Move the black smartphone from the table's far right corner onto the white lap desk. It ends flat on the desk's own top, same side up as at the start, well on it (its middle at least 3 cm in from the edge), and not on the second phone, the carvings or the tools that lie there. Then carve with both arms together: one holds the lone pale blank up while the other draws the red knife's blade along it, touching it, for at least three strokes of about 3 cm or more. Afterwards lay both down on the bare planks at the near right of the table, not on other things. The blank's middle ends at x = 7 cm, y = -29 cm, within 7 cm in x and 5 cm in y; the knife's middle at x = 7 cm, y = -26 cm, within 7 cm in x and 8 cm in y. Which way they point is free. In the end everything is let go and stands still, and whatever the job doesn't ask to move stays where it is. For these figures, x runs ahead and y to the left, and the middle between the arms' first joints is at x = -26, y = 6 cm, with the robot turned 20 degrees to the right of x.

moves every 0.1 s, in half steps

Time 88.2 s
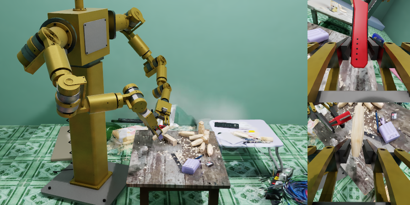C520 R504683635529578555565526429026e423608542 L504692661484534407407462502030e509635813

L476510487
L474512486
L485508493
L485506493
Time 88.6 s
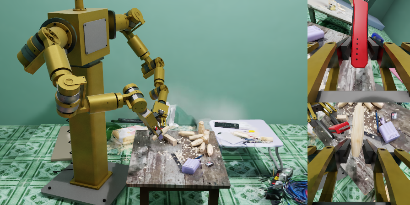C520 R504683635529578555565526429026e423608542 L500694659484534407407462502030e506637811

L481510490
L476512487
L486508490
L503506497
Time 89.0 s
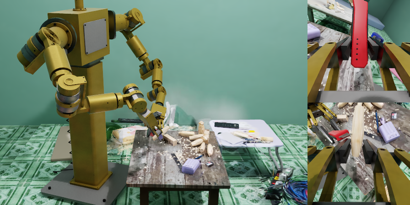C520 R504683635529578555565526429026e423608542 L497696658484534407407462502030e503639809

L515508499
L520502503
L524496508
L527492511
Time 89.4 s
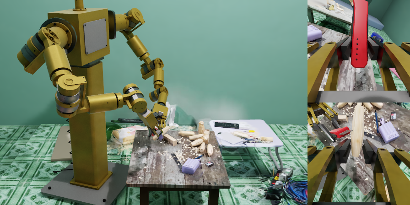C520 R505683635530578555565526428026e423608542 L500696658483533407407463503030e505638809

L527492511
L520496508
L518496508
L520494508
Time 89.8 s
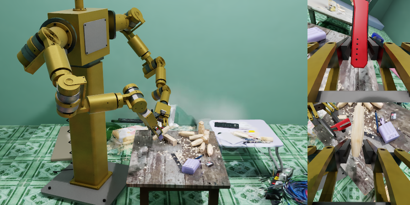C520 R505683635530578555565526428026e423608542 L503694660483533407407463503030e508636811

L522496509
L520496508
L517496507
L517496507
